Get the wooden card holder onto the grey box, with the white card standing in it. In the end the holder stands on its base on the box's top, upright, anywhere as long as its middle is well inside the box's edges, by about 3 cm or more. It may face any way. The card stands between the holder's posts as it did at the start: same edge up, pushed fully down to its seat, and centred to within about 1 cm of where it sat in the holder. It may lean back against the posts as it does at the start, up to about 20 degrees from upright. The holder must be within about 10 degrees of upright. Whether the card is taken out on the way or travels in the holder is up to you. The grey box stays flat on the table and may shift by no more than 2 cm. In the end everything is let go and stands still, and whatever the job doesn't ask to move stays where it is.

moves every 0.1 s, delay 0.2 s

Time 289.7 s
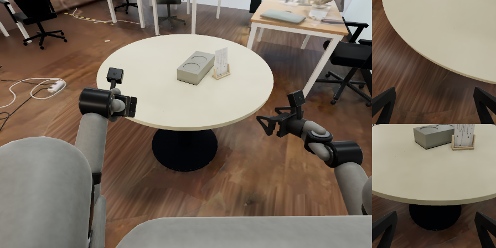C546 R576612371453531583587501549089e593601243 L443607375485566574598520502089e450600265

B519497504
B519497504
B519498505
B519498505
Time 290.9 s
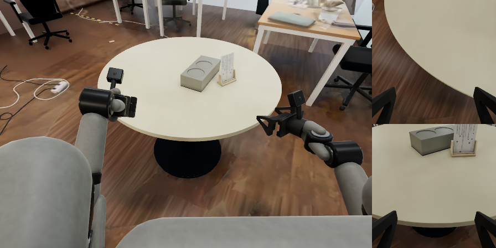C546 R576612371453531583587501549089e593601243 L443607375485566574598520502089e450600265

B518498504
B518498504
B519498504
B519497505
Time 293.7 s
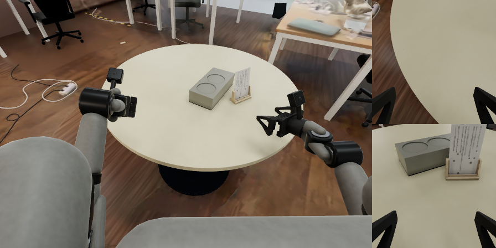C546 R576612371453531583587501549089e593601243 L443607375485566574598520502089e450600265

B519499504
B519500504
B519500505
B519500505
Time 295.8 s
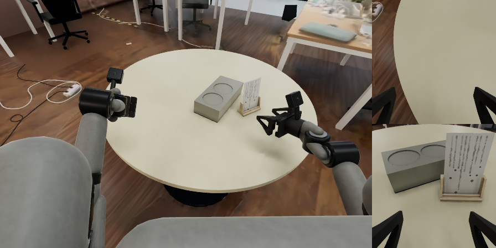C546 R574617374452532582587502550055e592601245 L443607375485566574598520502089e450600265

R497510520502502499482
R495516519500501500494
R498507511
R499504510
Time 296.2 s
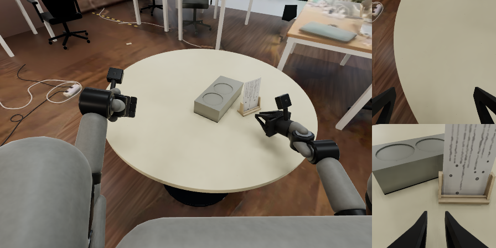C546 R572623381453531583587502549020e590602251 L443607375485566574598520502089e450600265

R497504511
R497507510501501500500
R498505508
R498503507
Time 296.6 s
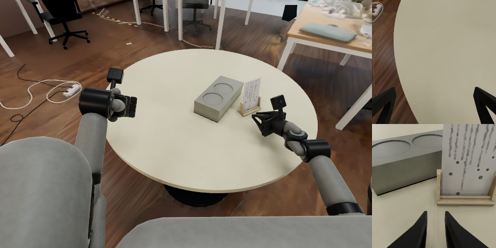C546 R572626384454531583588501548020e589602255 L443607375485566574598520502089e450600265

R498502507
R498503507500501499500
R498504507
R498502506
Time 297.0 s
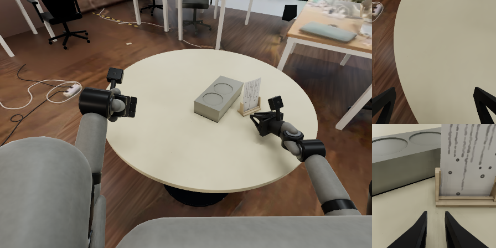C546 R571629386454531583588501548020e587602257 L443607375485566574598520502089e450600265

R499500503
R499498502
R499498501
R499498501
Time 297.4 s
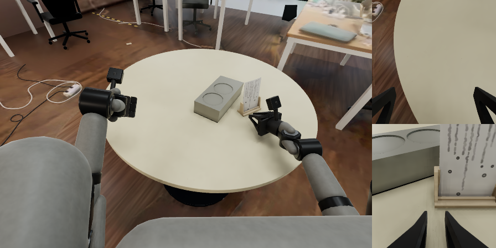C546 R571629387455531584588501547020e587601258 L443607375485566574598520502089e450600265

R499499501
R499499501
R500498501
hold
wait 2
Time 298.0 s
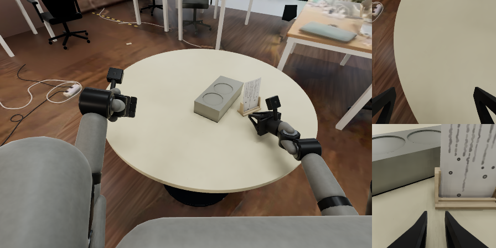C546 R570629387455531584588501547020e586601260 L443607375485566574598520502089e450600265

hold
R496500509
R493501517
R489499519
R493496512
R496498509
R495501509
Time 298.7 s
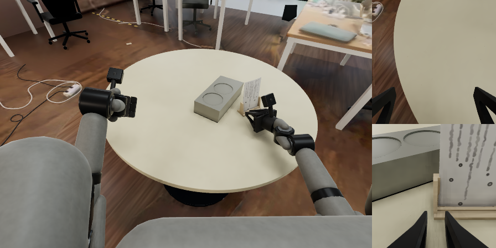C546 R568629393455531584588500547020e585600264 L443607375485566574598520502089e450600265

R494502509
R494499508
R496499507
R495500507
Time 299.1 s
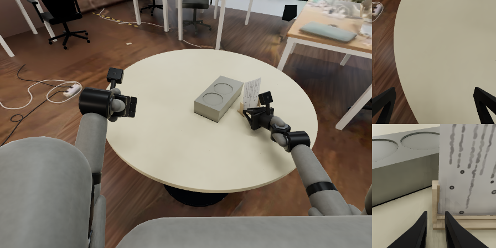C546 R567630396455531584588500547020e583599268 L443607375485566574598520502089e450600265

R495500507
R495499505
R497499502
hold
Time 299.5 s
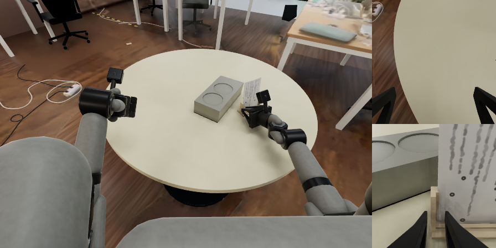C546 R565631399455531584588500547020e582599270 L443607375485566574598520502089e450600265

hold
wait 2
R499500500501500501495
R499500500501500500495
R499500500500500500495
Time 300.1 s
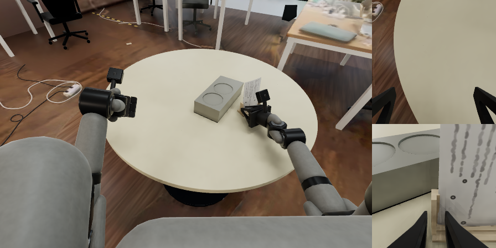C546 R565630399455530584588500547019e582599270 L443607375485566574598520502089e450600265

R500499500500500500495
R500499500500500500495
R500499500500500500495
R500499500500500500495
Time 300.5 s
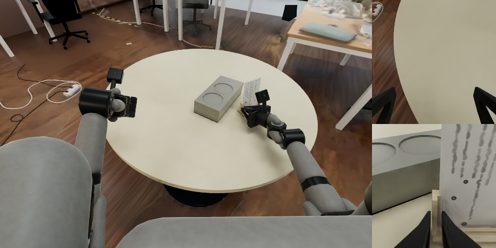C546 R565631399455530584588500547010e582599271 L443607375485566574598520502089e450600265

R500500500500500500495
hold
hold
hold
